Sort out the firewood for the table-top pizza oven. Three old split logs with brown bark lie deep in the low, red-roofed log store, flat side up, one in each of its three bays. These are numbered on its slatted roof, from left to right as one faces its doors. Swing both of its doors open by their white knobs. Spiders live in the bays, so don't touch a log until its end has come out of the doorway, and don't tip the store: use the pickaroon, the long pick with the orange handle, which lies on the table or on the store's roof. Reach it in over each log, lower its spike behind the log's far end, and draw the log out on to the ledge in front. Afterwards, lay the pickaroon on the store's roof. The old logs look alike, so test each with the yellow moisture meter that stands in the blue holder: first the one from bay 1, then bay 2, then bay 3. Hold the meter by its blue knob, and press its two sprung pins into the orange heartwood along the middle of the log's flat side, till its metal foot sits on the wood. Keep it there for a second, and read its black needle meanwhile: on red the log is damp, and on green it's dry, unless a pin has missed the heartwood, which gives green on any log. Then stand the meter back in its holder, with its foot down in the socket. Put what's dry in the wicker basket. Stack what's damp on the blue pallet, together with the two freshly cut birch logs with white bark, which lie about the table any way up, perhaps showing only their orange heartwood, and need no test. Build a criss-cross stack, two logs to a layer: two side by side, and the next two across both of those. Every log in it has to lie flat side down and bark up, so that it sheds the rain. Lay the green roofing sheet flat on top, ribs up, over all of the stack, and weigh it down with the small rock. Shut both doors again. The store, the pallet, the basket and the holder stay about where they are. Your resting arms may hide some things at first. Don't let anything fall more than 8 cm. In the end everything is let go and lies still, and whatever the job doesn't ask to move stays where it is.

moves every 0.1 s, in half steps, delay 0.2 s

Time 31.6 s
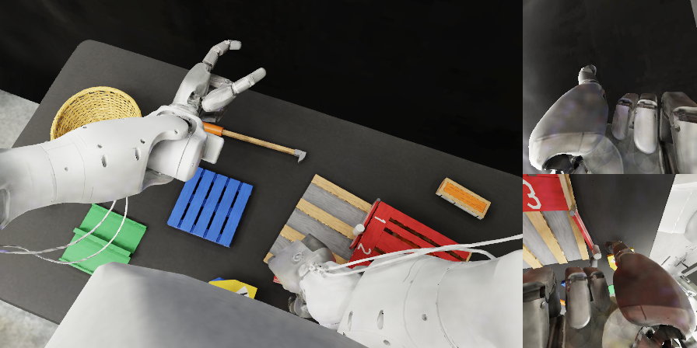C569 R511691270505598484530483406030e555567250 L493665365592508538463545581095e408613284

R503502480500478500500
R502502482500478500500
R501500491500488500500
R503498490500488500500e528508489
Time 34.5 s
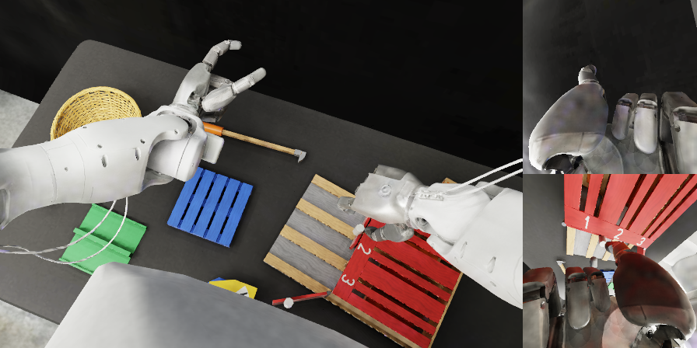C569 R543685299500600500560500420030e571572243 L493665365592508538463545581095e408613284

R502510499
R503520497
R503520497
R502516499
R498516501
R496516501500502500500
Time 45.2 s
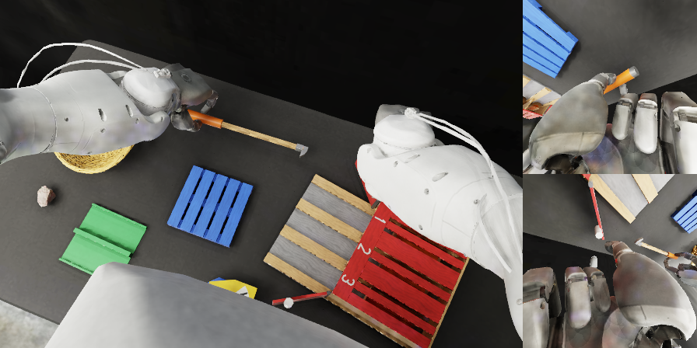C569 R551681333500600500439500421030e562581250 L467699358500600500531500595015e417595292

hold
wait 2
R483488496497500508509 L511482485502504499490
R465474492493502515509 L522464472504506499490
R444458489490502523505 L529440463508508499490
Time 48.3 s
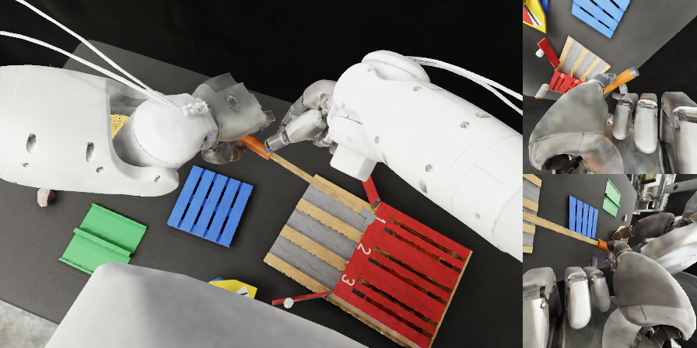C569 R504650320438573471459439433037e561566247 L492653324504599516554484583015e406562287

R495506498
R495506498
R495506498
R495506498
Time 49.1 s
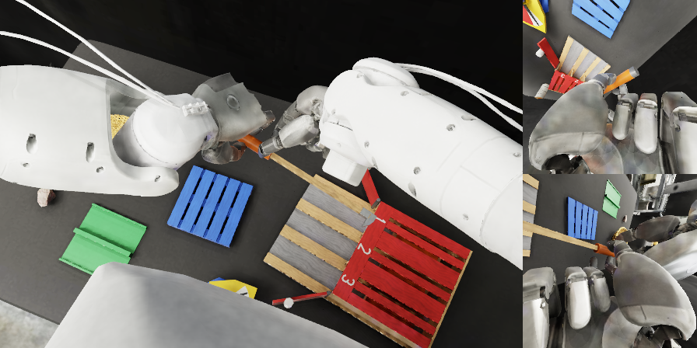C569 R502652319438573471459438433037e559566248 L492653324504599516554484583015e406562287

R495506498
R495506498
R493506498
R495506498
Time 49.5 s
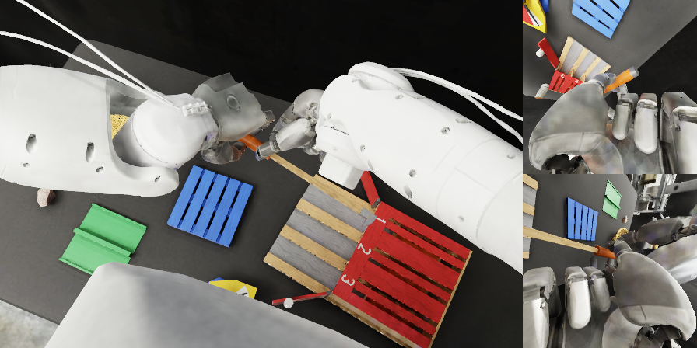C569 R501654319438573471459438433037e559567248 L492653324504599516554484583015e406562287

R497504499
hold
R500502500500500500461
R500500500500500500461
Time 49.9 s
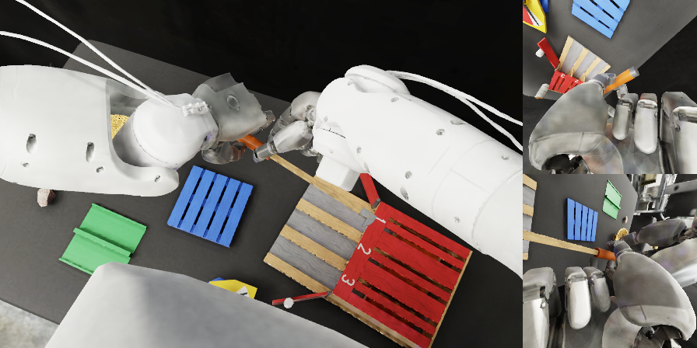C569 R501654319438573471459438433037e559567249 L492653324504599516554484583015e406562287

R497500499500500500488
R499500498500500500488
R500500500500500500488
hold
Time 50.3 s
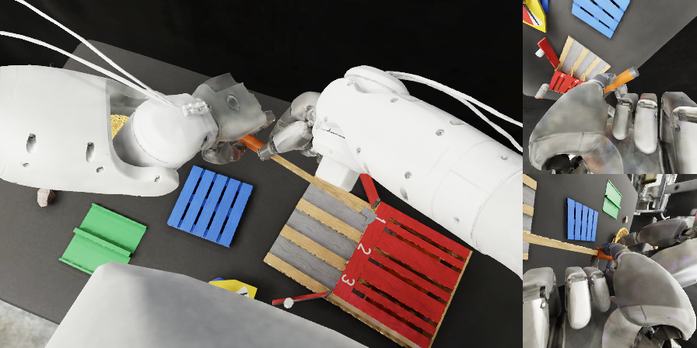C569 R501654319438573471459439433015e559567249 L492653324504599516554484583015e406562287

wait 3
L498500501501500502526
L498500501501500502526
L500500500500500500517
hold
hold
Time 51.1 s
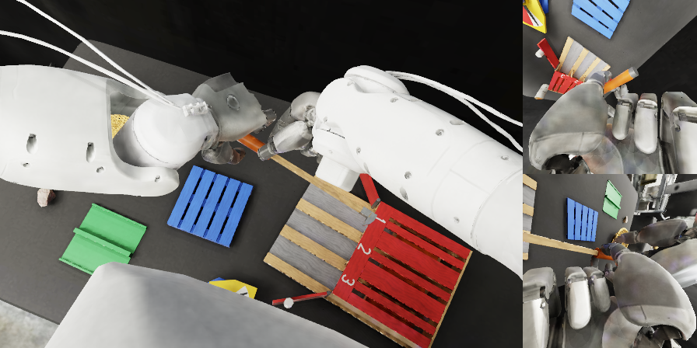C569 R501654319438573471459438433015e559567249 L492653324503599516554485583035e406561287

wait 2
L499488498
L499476496
L499468496
L500464496
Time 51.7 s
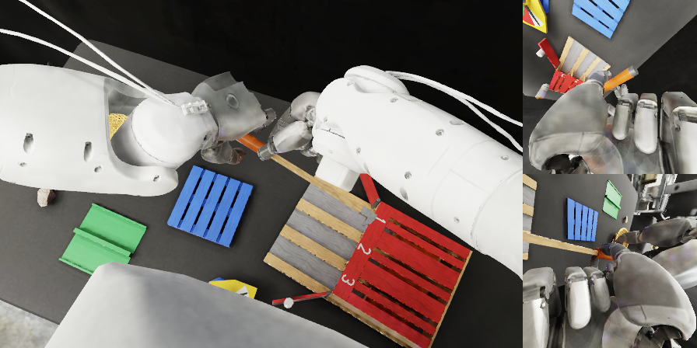C569 R501654319438573471459438433015e559567249 L492651324503599516554484583035e405560286

L500470496
L499478496
L499490498
Le506490498
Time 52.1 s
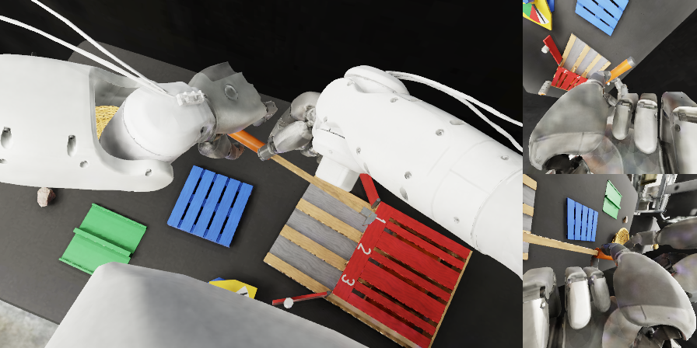C569 R501654319438573471459438433015e559567249 L492645323503599516554484583035e403558285

Le506490498
hold
hold
hold
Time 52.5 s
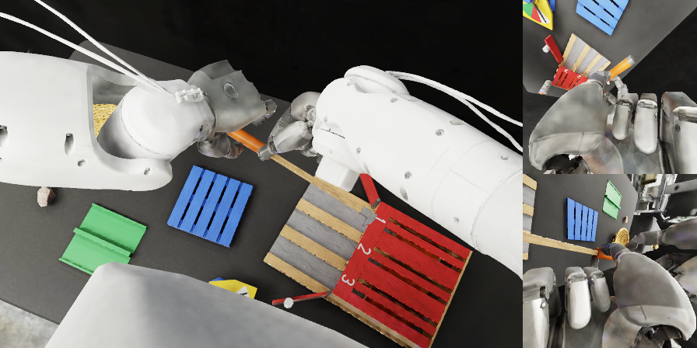C569 R501654319438573471459438433015e559567248 L492644323503599516554484583035e404556284

R499498498508498499490 L500498500493496503500
R500498496516498498490 L502496499485490506500
R505494496525498497490 L506494498480486510500
R503492497531496497490 L505494496475482512500
R502492495533496496490 L505494496475482512500
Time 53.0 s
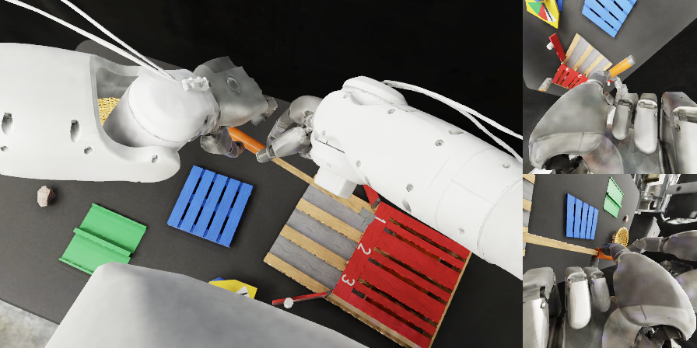C569 R500654318439577479459447426015e561565247 L492644323498600506548495588035e407555285

R504494494533496496490 L505494496475482512500e545474500
R503494492533496496490 L506492498475482512500e551470498
R502492493533496496490 L506490500477484513500
R502492495533496496490 L506494498475482514500
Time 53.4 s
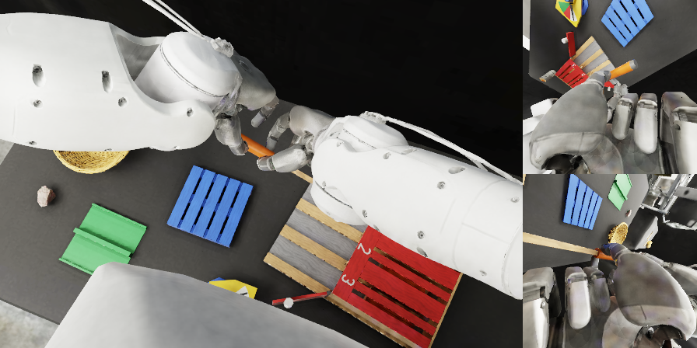C569 R501653316442581497460469414015e564562244 L493642322491598485534517592035e414552285

R502494495533496496490 L506494498475480512500
R502494493531496497490 L505494496475482512500e554482496
R502494493531496497490 L503494497475482512500e562478494
R502494495531496497490 L506492500477484513500
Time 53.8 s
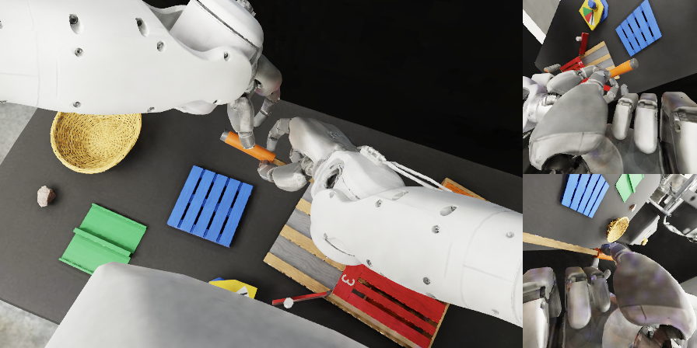C569 R501651315444582515462492408015e565561243 L494641321485592464518539590035e423551286

R500494494529496497490 L506496498477484513500
R500498494521498498490 L504498499484488508500
R501498497513498499490e513516499 L501498497489494504500e540484487
Re516514496 L500500500495496504500e533480485
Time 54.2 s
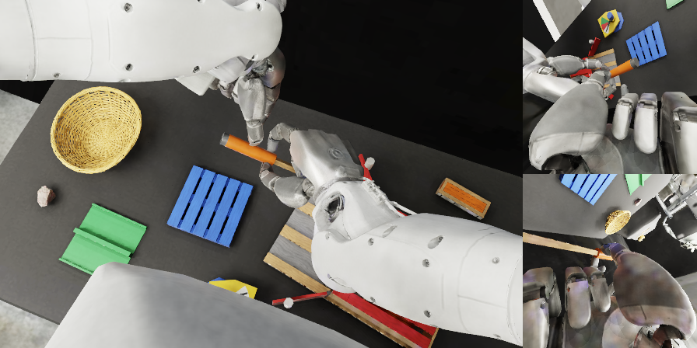C569 R501650314445578531464512407015e565561243 L496639321484584448505553584035e432549285

L503496501
hold
hold
hold
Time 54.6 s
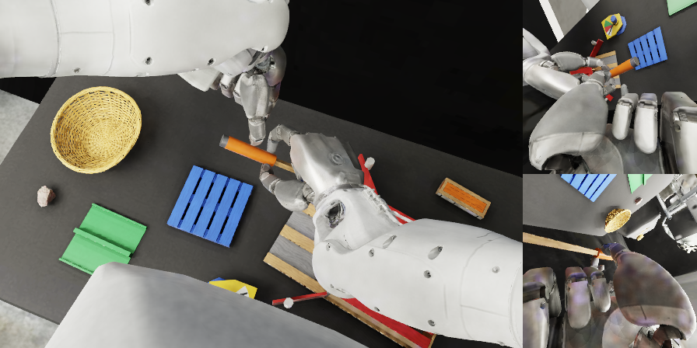C569 R501650314445577532465514407015e567563243 L496639321484582446503555583035e436548284

L497506497
L495512493
L496514495498500501500
L496514495e522490491
L498512494e525486488
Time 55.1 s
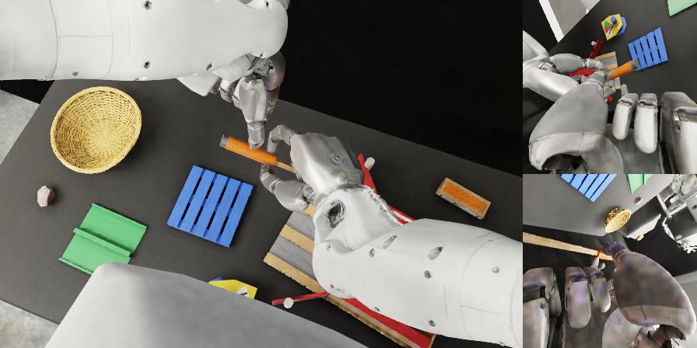C569 R501650314445577532465514407015e567563243 L495641320483582445502556583035e437547284

L500508496
L499508496
L499506496
L499506496
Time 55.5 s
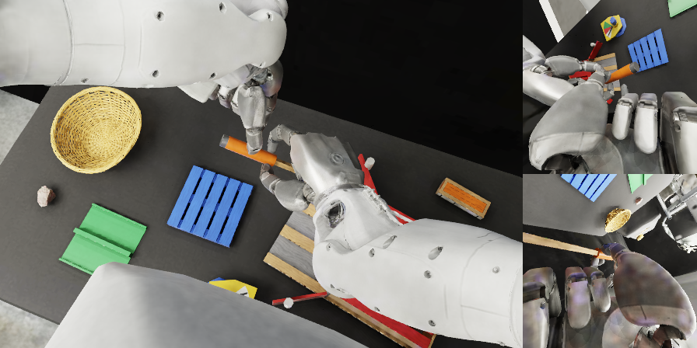C569 R501650314445577532465514407015e567563243 L494643319483582445502556583035e439546283

L499506496e513494495
L497508497e515494494
L501506497498500501500
L500506496
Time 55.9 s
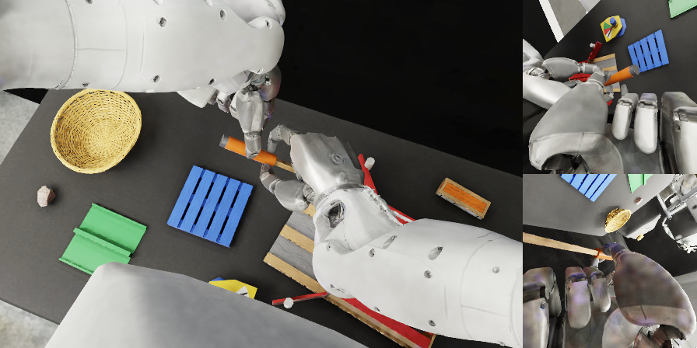C569 R501650314445577532465514407015e567563243 L494645318483582445502556583035e440546283

L498506494
L499506496
L499506498
L499506496
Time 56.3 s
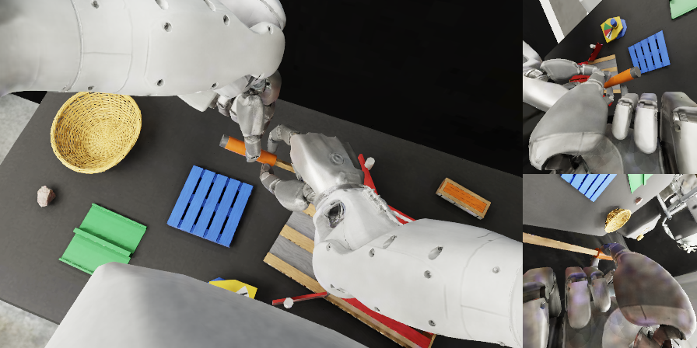C569 R501650314445577532465514407015e567563243 L494646317483581444502557582035e441546282

L499506496
L497506497
L497504499
hold
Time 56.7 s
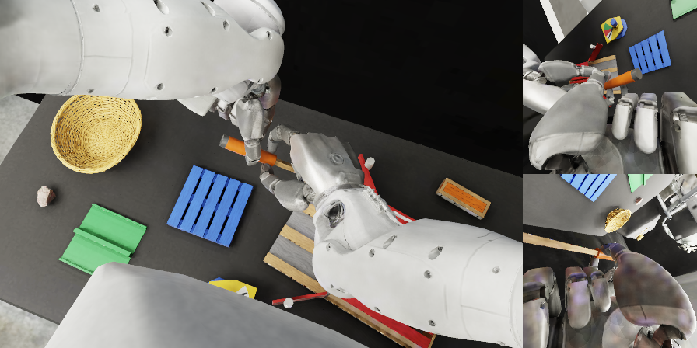C569 R501650314445577532465514407015e567563243 L494647316483581444502557582035e441546282

L501500502502500499463
L501500502502500499463
L498500501500500500488
L498500501500500500488
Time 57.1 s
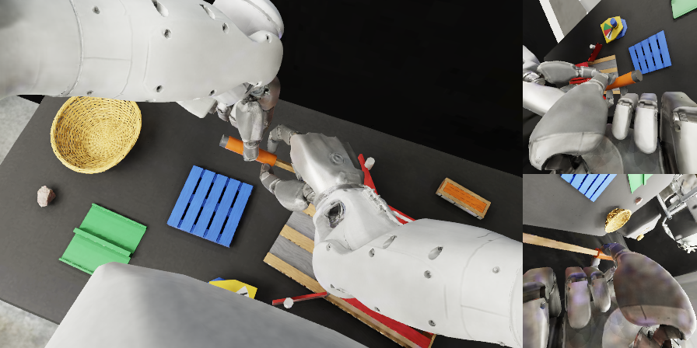C569 R501650314445577532465514407015e567563243 L494647316483581444502557582016e441546283

L500500500500500500488
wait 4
R500500500500500500526
R500500500500500500526
R500500500500500500518
hold
hold
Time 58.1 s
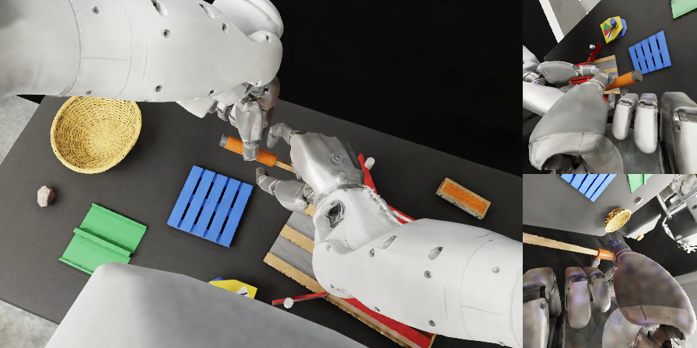C569 R501650314445577532465514407035e567563243 L494647316483581444502557582016e440546283

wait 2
R510486494
R521472488
R533450481
R544434475
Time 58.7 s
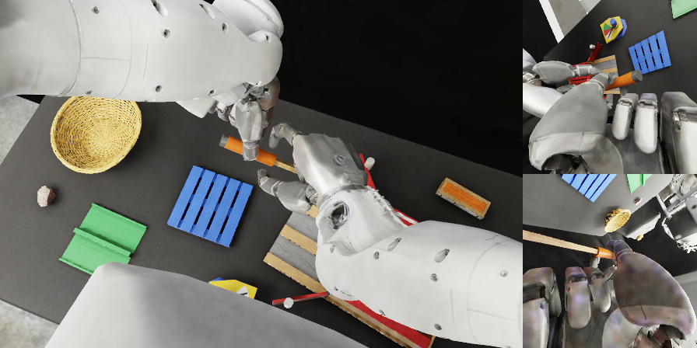C569 R503648313445577532465514407035e569561240 L494647316483581444502557582016e440546283

R550428474e557466425
R550428474e557472418
R539448483
R524466489
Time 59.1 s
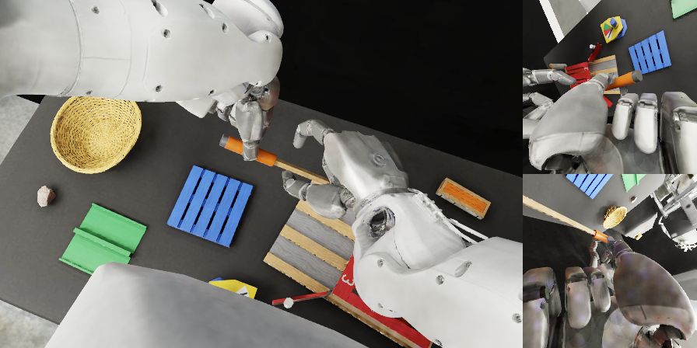C569 R513633306445577532465513407035e578553228 L494647316483581444502557582016e440546283

R510484494
R502494499
hold
hold
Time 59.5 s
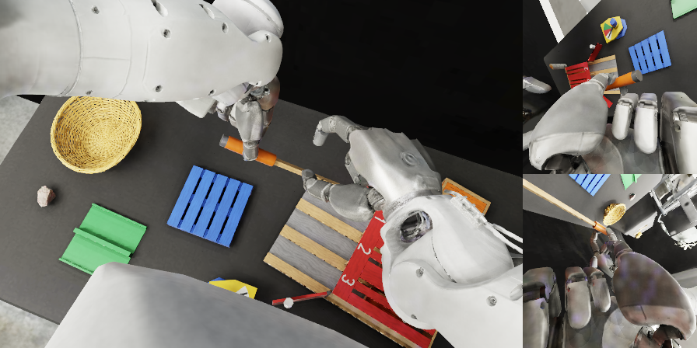C569 R516629305445577532465514407035e581550221 L494647316483581444502557582016e440546283

R504504505499502498500e499500503
R518516519497502497500e497506510
R534534534496500495500e499516520
R549552543493502492500e497526527
R562566549492502490500e498534533
